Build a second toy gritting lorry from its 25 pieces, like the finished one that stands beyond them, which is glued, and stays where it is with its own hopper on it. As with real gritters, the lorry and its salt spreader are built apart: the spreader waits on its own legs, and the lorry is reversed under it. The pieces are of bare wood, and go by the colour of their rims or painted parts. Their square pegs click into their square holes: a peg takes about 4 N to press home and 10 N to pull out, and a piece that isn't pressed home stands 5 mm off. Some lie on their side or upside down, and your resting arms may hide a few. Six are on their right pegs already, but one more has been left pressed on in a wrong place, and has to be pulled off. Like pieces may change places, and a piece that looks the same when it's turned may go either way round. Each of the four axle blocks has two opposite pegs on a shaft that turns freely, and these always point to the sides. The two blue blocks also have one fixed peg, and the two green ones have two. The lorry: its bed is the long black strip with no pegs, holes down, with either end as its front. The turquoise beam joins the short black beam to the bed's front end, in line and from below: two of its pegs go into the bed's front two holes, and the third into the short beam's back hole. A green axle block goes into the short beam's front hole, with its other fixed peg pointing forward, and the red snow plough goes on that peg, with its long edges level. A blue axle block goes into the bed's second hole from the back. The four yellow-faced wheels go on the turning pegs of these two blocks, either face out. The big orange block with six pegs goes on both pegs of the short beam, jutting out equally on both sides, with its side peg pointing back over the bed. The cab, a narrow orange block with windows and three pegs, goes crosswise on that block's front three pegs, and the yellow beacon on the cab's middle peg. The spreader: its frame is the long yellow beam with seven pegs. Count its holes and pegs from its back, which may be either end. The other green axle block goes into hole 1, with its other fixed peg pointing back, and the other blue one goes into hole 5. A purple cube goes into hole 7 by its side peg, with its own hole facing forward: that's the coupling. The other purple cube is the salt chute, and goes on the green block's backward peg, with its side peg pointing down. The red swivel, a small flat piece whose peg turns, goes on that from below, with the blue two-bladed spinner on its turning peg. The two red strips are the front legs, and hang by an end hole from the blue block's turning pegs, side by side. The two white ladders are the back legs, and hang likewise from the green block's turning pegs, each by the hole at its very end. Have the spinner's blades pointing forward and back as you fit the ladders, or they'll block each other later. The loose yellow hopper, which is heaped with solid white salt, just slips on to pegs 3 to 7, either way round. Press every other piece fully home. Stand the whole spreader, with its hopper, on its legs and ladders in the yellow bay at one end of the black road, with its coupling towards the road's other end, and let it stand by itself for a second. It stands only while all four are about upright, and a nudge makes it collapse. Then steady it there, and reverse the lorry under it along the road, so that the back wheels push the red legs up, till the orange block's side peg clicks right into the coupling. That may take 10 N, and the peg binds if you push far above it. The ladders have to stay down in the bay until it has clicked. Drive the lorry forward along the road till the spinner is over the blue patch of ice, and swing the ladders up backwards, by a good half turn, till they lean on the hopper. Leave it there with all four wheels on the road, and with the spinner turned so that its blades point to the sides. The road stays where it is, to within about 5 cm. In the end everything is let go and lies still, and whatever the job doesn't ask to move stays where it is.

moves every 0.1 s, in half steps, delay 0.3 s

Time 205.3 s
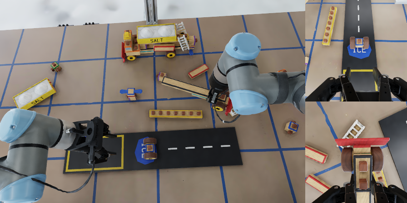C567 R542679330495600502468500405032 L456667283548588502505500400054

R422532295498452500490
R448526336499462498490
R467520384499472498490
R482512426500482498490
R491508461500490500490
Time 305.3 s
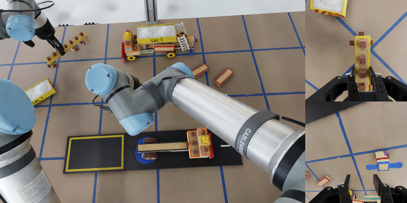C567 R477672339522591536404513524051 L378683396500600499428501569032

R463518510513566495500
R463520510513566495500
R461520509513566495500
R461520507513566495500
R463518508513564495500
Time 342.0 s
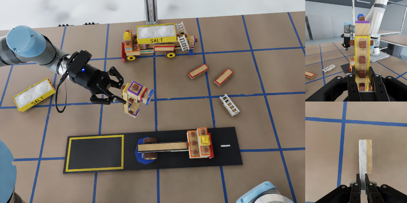C567 R636691272517599502513500401011 L471639315588518456456500410032

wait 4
L503502497503506503490
L508508485515522516490
L511516480529544533490
L511522486549564554490
L508524510567574575490
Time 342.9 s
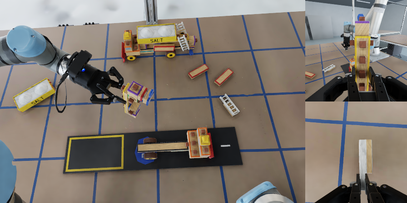C567 R637690272517599503513500401011 L471639315588518456456500410032

L504514546582574589490
L503496583591564593490
L506476606591548585490
L509466603577532565490
L509468578554518543490
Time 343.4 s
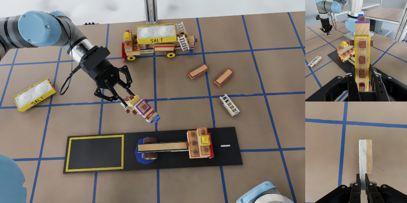C567 R637690272517599503513500401011 L473642314560554441428504430032

L507474551533510524490
L504484528518504512490
L501490513509502506490
L501494506
L501496502
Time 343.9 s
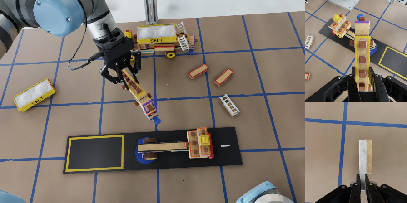C567 R637690272517599502513500401011 L473639327529586458417501445032

hold
hold
hold
hold
hold
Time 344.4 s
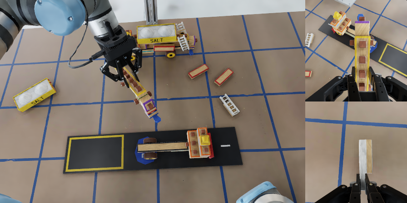C567 R636690272517599503513500401011 L474638328527588460416501445032

hold
R497498503500498500490
R495496513501492496490
R486490532502484492490
R476482552505474489490
R462474575508462483490
R444466598511450478490
R425456618514440475490
R399446635517430471490
R372438647522422468490
R342428652526416467490
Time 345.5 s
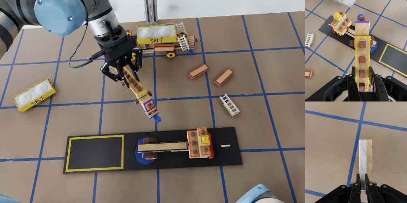C567 R633688279521597507525501403011 L474638328527588460416501445032

R309418651530410466490
R344434614526430475490
R320426604528428476490
R293418594532424477490
R253404584538416476490
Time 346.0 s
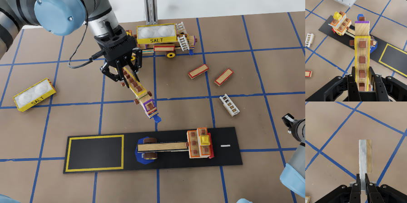C567 R615680300530591527560504420011 L474638328527588460416501445032

R297420562533432481490
R270412545537428482490
R251404522539424484490
R298422511531440489490
R272412490535434490490
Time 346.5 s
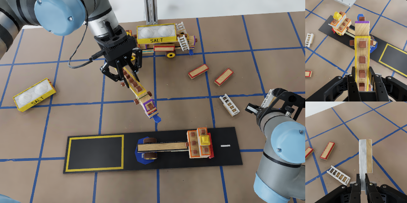C567 R582666316524580555589505455011 L474638328527588460416501445032

R255404466539430493490
R302422467532444495490
R286412442536438496490
R278406420537436498490
R325424431531450501490
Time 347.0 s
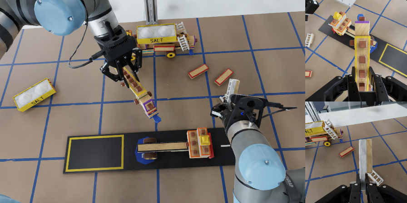C567 R548653317506567574599504489011 L474638328527588460416501445032

R316418410532446503490
R318416392532446505490
R316410373534444506490
R323410360533444508490
R343416361531448509490
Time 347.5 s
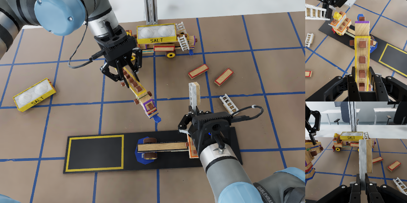C567 R518641307482553583598502520011 L474638328527588460416501445032

R370426371526456510490
R398440390521464509490
R429456418515474508490
R455472446509484504490
R474484469505490503490
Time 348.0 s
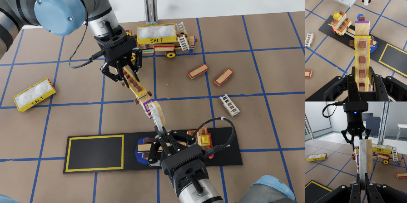C567 R493629287457538582589500546011 L474638328527588460416501445032

R487490487
R493494494
R497498497
hold
hold
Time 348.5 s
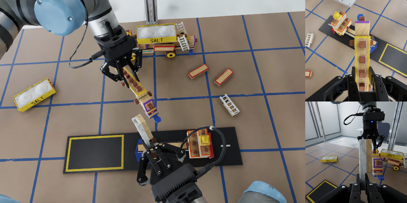C567 R486624279449533580584500554011 L474638328527588460416501445032

hold
R494506507
R482520525
R464542549
R445568578
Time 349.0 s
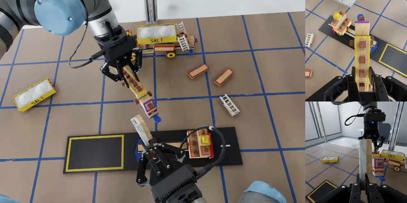C567 R486624279449533579584500554011 L474638328527588460416501445032

R434596598
R432620607
R436634606
R447632595
R462610573
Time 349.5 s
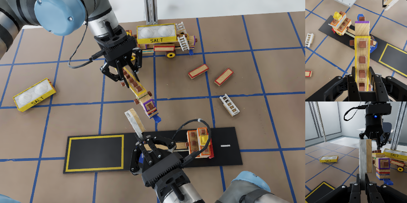C567 R481630285449533579584500554011 L474638328527588460416501445032

R477576548
R487546528
R494524515
R498512508
R501506506
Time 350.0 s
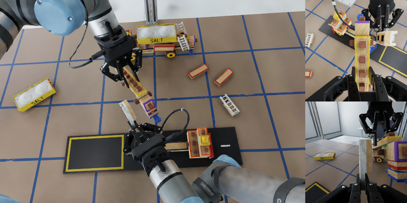C567 R472648299449533579584500554011 L474638328527588460416501445032

R501502504
hold
hold
hold
hold
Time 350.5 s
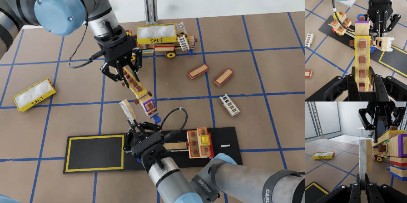C567 R472651301449533579584500554011 L474638328527588460416501445032

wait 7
R502502500
R504502501502500500490
R506502501
R505502503
R507502504
R507502506502502500490
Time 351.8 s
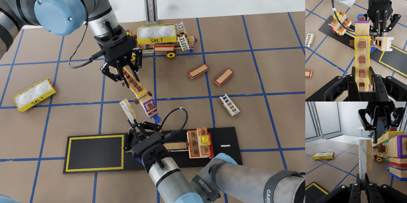C567 R472650301449533579584500554011 L474638328527588460416501445032

R507502506
R507502506
R507504506
R507504506502500500490
R509504504
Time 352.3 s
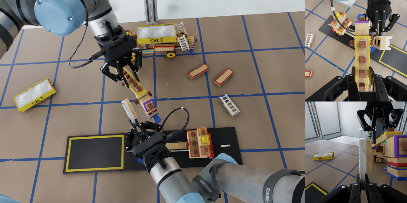C567 R473650301449531580584500554011 L474638328527588460416501445032

R507502504
R507502504
R505502503
R503502503
R503502503
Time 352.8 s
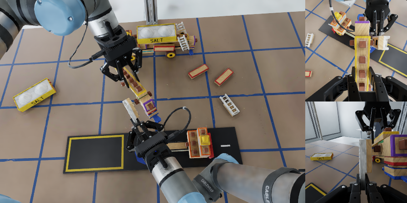C567 R474650302449531580584500554011 L474638328527588460416501445032

hold
hold
hold
hold
hold
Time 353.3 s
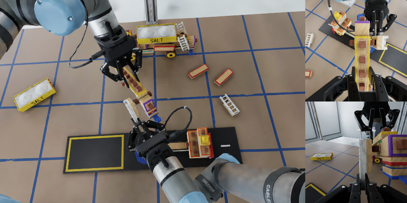C567 R475651302449531580584500554011 L474638328527588460416501445032

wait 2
R500500500
R501500502
R503500503
R505500503
R505500503
R507500504
R505500503
R507500506
R507498506
R505498503
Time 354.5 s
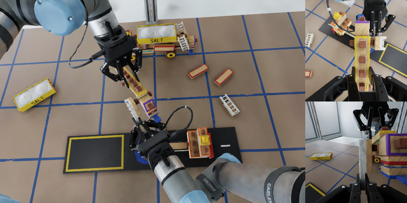C567 R475651303449531580584500554011 L474638328527588460416501445032

R505498503
hold
hold
hold
hold
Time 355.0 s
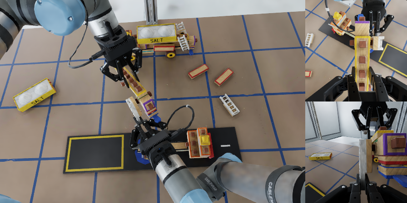C567 R476651303449531580584500554011 L474638328527588460416501445032

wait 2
R501500502
R503500503
R505500503
R507500504
R507500506
R505500505
R507500506
R507500506
R507500504
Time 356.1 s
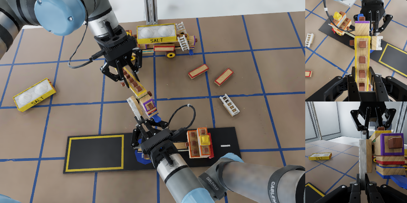C567 R477651304449531580584500554011 L474638328527588460416501445032

R505500503
R503500503
hold
hold
hold
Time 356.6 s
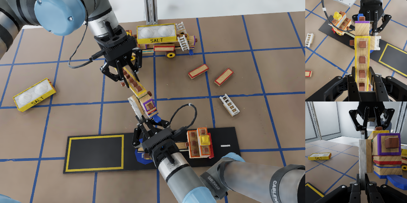C567 R478651304449531580584500554011 L474638328527588460416501445032

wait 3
R502500500500502500516
R502500500500502500516
R503498497500502500516
R506498493500500500516
R508496485500500500510
R511494478
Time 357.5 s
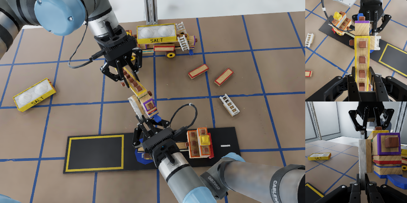C567 R478651305449531580584500554013 L474638328527588460416501445032

R513492472
R515490471
R515490471
R512492476
R511494478
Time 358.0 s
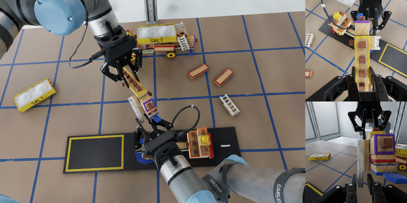C567 R480650303450530581585499553026 L474638328527588460416501445032

R509494479
R509494479
R509494479
R506496483
R506496485
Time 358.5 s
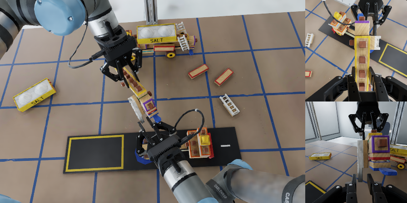C567 R482649299450530581585499553026 L474638328527588460416501445032

R506498485
R505498487
R505498487
R505498489
R505498489
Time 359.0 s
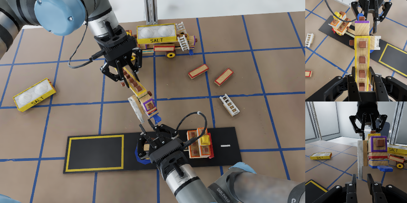C567 R483648297450530581585499553026 L474638328527588460416501445032

R505498489
R502498490
R502498490500498500528
R502498492500498500528
R502498492500498500528
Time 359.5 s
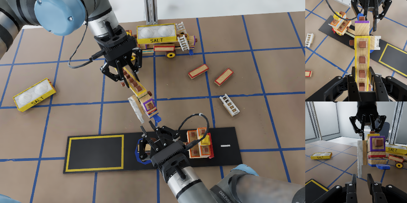C567 R484647296450530581585499553026 L474638328527588460416501445032

R502498492500500500528
R502498492500500500516
R502498490
R502498490
R502498490
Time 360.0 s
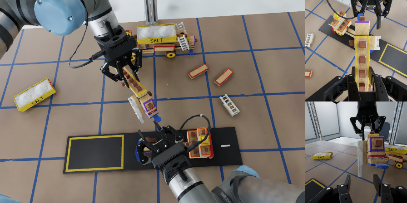C567 R485647295449530581585499553053 L474638328527588460416501445032

R502500492
R502500492
R501500494
R499500496
hold
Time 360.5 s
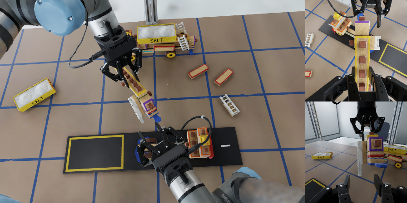C567 R486646294450530581585499553054 L474638328527588460416501445032

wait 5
R505502505498500501500
R515506516493506504500
R534514530483512510500
R556524550474522516500
R583534568462532524500
R609542581453542532500
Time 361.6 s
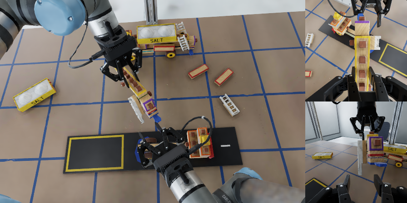C567 R486647293449531581585500553054 L474638328527588460416501445032

R633552590443552540500
R655560591438562547500
R675566588434572556500
R691570577430580564500
R702574565430590570500
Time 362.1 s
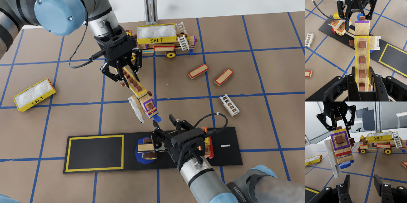C567 R499652304459541581591522535054 L474638328527588460416501445032

R708576548431596574500
R708574532432602579500
R704572514436604582500
R694568498440606583500
R680564486447606580500
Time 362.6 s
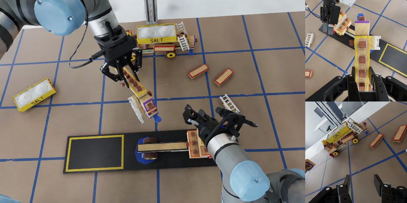C567 R527662315476560576582555483054 L474638328527588460416501445032

R662558476451602577500
R643552469459596573500
R620546468464588566500
R599538470470576557500
R576530473477562546500
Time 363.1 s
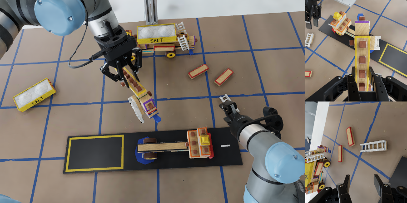C567 R556673316487574565531566431054 L474638328527588460416501445032

R554520480484546533500
R534512485491530521500
R520506492495518511500
R511504496497510505500
R505502497
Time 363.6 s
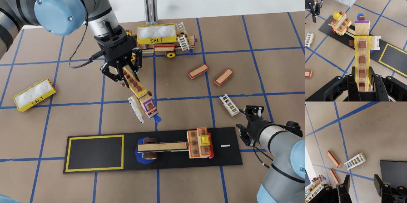C567 R570678312488580558485557419054 L474638328527588460416501445032

hold
hold
hold
R503502503500502502500
R504506511492506506500
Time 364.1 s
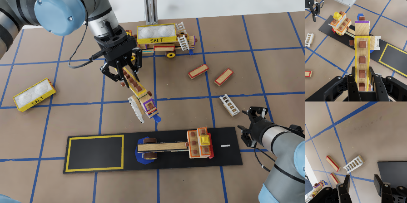C567 R572679311489581558478555419054 L474638328527588460416501445032

R507512522485516511500
R508520535475526519500
R508526545464536522500
R508532553455546525500
R505534559449556525500
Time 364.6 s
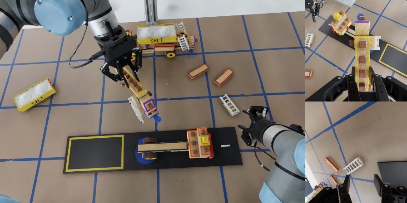C567 R572679311489582556475553419054 L474638328527588460416501445032

R500534562444562522500
R494532562440566519500
R488530561440568513500
R483524556441568507500
R480520551445566499500
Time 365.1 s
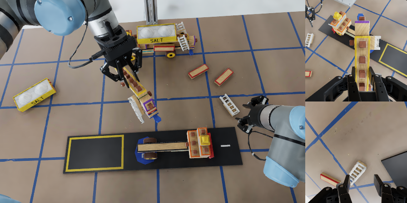C567 R574684319489592538448527419054 L474638328527588460416501445032

R477514544450560495500
R477508536457554490500
R481504528465544490500
R485502521476532490500
R489502514485520494500
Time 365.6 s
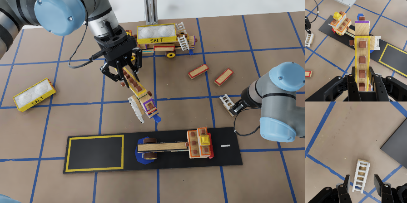C567 R572687327494599514424504435054 L474638328527588460416501445032

R492502508493510496500
R495502505496504499500
R497502503
hold
hold
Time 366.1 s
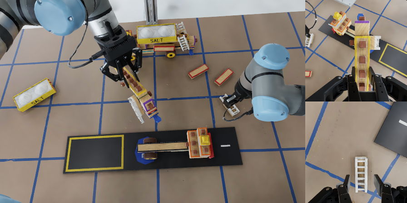C567 R570688330500600500413500451054 L474638328527588460416501445032

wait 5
R500502500
R500504500
R500512500
R500518498
R500524498
R501528496
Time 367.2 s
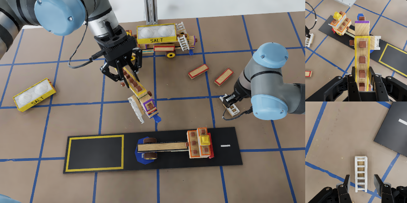C567 R569688331500600499413499451054 L474638328527588460416501445032

R500528498
R500522498500502498500
R500520498
R500520498
R501520496
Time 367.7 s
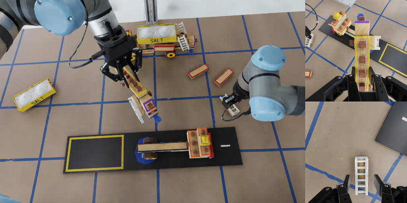C567 R569691331500600500413499451054 L474638328527588460416501445032

R501520496
R501516496
R500514498
R500514498
R500514498
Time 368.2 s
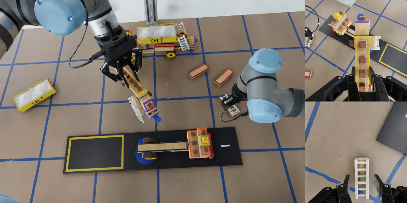C567 R569694331500600500413500451054 L474638328527588460416501445032

R500512498
R501512496
R501512496
R501510496
R500510498
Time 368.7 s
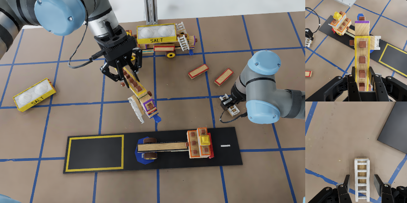C567 R569696331500600500413500451054 L474638328527588460416501445032

R500510498
R500510498
R500510498
R501510496
R501508496
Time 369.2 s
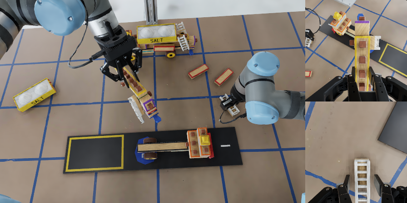C567 R569697331500600500413500451054 L474638328527588460416501445032

R501508496
R500508498
R500508498498500500460
R500506498498500500460
R500504498498500500460
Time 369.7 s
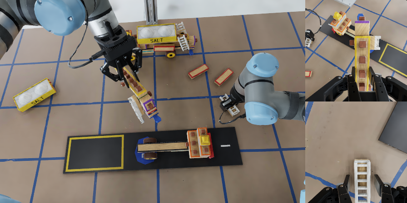C567 R569699331500600500413500451054 L474638328527588460416501445032

hold
R502500500500500500460
R500500500500500500468
R500500498500500500468
R500500500500500500468
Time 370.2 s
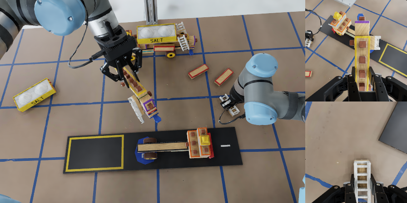C567 R569699331500600499413500451032 L474638328527588460416501445032

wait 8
R500498500
R500496500
R500490500
R500486500
R500476500
R501468502
R501464502
R501460502
